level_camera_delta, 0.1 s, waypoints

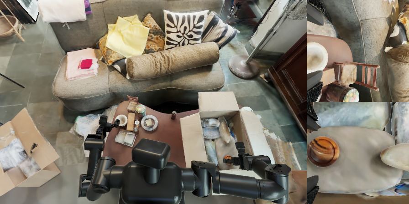R 582 1318 175, 0 98 19, 100 -1 4, 82. L -343 1276 504, 13 59 79, 98 3 -19, 82. Camera 1491, 0 89 45, 100 0 0

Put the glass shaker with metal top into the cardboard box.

R500420510501499501500 L500501501
